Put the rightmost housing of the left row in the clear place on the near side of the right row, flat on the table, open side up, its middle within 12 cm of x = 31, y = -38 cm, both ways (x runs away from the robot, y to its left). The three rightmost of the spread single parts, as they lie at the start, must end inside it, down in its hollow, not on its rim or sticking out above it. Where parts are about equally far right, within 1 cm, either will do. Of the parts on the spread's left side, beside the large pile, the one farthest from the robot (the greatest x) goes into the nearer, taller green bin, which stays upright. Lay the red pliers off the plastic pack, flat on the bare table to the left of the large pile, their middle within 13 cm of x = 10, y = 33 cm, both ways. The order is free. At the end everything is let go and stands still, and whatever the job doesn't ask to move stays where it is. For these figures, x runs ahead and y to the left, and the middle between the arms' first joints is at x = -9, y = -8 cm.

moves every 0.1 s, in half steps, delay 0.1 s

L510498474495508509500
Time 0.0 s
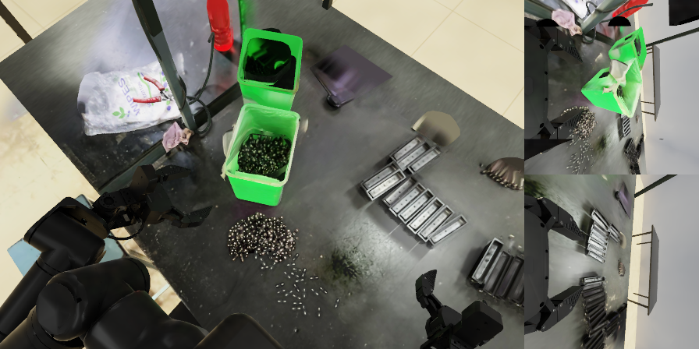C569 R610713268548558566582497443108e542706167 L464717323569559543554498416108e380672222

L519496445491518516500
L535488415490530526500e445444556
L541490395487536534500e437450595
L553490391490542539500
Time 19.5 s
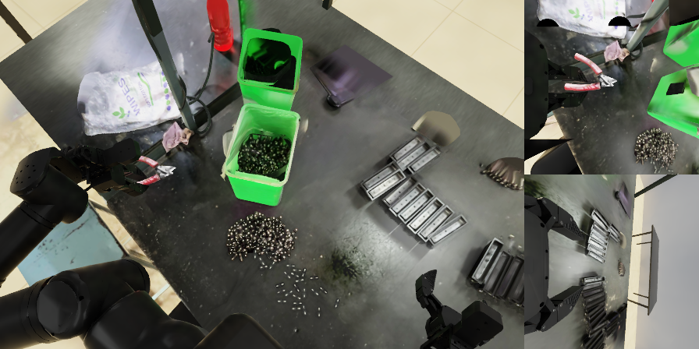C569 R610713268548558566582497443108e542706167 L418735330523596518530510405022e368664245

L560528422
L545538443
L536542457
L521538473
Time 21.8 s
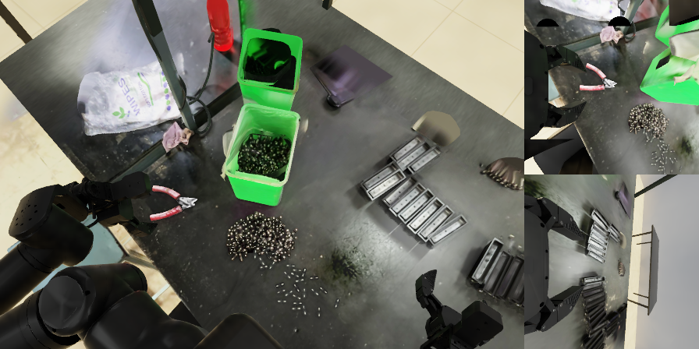C569 R610713268548558566582497443108e542706167 L426729311523596518529511405074e371659229

hold
hold
hold
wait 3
R505508516489504507485
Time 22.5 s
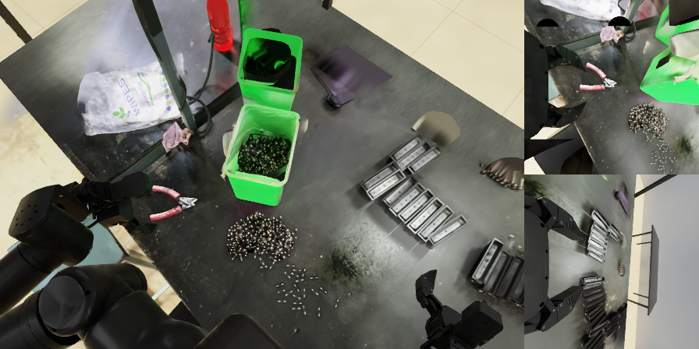C569 R610713268548558566582497443108e543706168 L426729311523596517529510405074e371659229

R511518533479508514485
R517514566474512523461
R533530569460518534467e641430634
R540536581451524543460e637404673
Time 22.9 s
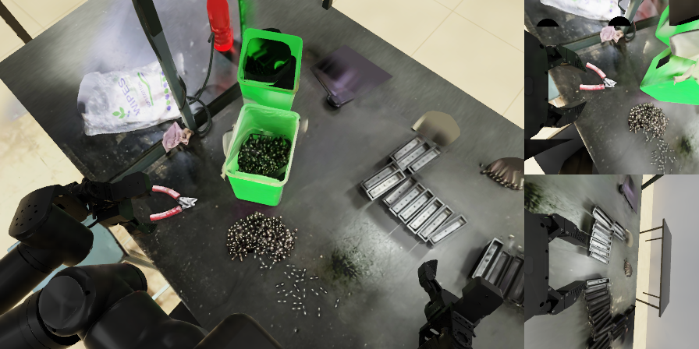C569 R610717274545569557580498439082e552703180 L426729311523596517529510405074e371659229

R542534595444526552465e665362664
R543534597443532556460e647342665
R550538583442538551460e616328664
R547540557460546536472e564370623
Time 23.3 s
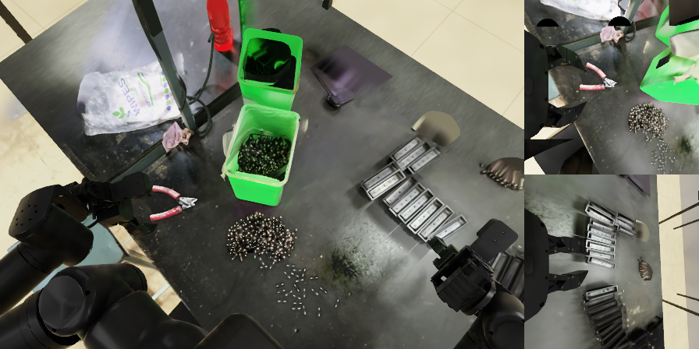C569 R613725289530589535572503431033e570689200 L426729311523596517529510405074e371659229

R539538542475552519485e524418583
R519530527492532504495
R503530518501514498500
R502522507501506498500
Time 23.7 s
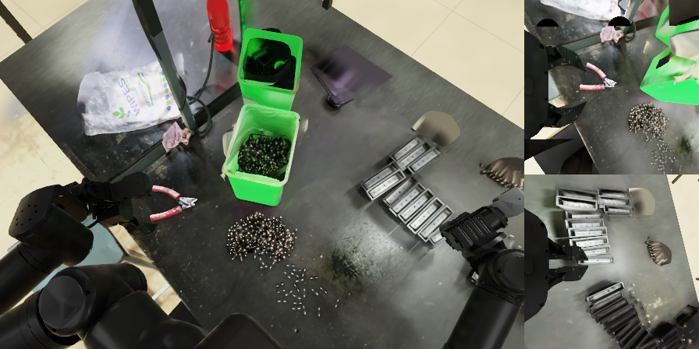C569 R620732297526596515550500414012e576675215 L426729311523596517529510405074e371659229

R497516501
R498506499e510492495
R498504499e510492495
R505500497
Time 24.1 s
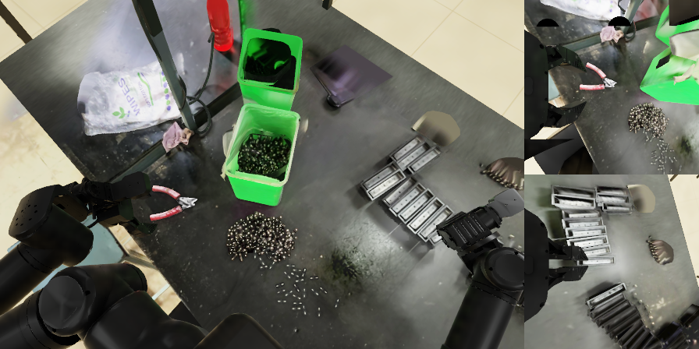C569 R619735298526596515549500413012e576675215 L426729311523596517529510405074e371659229

R502498501
R502498501
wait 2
R509506505
R518512508500496500500
R525522508498494499500
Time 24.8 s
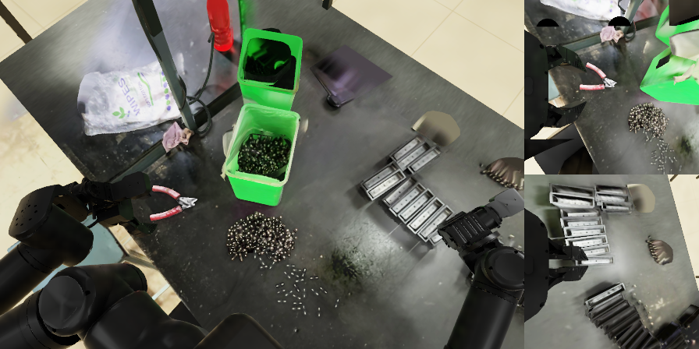C569 R621736298526595515550500413012e577674215 L426729311523596517529510405074e371659229

R529528507498492499500
R524532505
R520532502
R511528504
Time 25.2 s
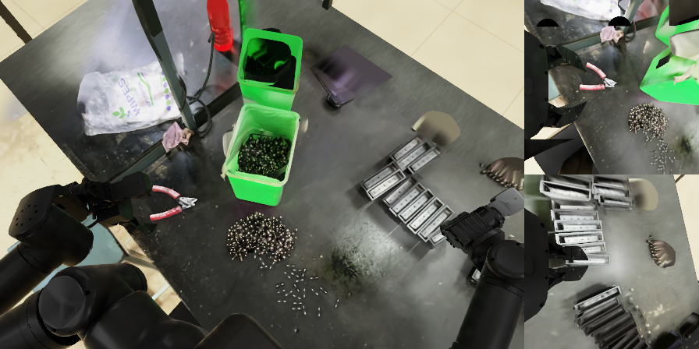C569 R625742300525596516553500415012e579669218 L426729311523596517529510405074e371659229

R505522504
R503512503
R502506501
R501502503500500500488
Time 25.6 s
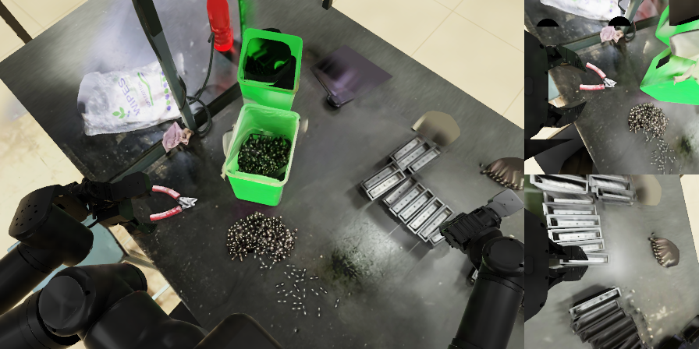C569 R627745300525596515553500415012e578667220 L426729311523596517529510405074e371659229

R499502502500500500488
R499502502500500500493
Re508494496
Re508496496
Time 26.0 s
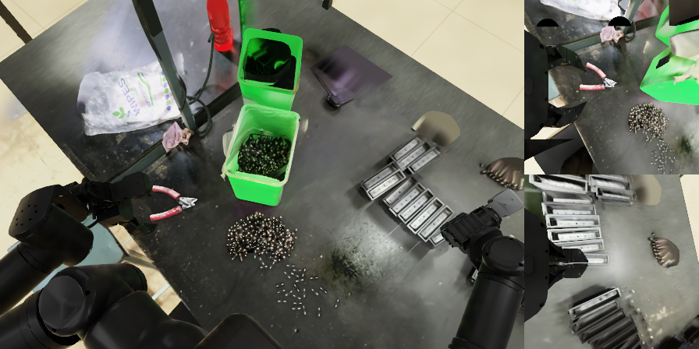C569 R626746301525596516553500415002e578667220 L426729311523596517529510405074e371659229

R504500493
R504500495
hold
hold
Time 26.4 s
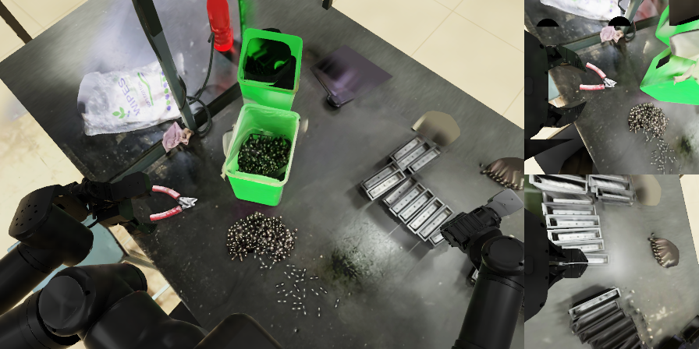C569 R627746301525596516553500415002e579666220 L426729311523596517529510405074e371659229

hold
R497484497
R495466494500498500499
R489448482500488500499
R484442466500480500499
